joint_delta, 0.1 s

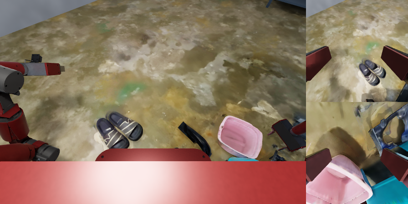R joints 115 -58 -56 -46 8 83 32, 394 -754 169, 1 -4 -100, -97 -23 0, 92. L joints -113 -84 111 -140 7 116 -19, 564 441 608, 74 4 -68, 3 -100 -3, 92. Torso joints 150. Base. Camera 95 1 1048, 56 0 -83, 0 -100 0

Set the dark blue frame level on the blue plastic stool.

R496539610606470435604500 L500500500500500500500499 B500500500
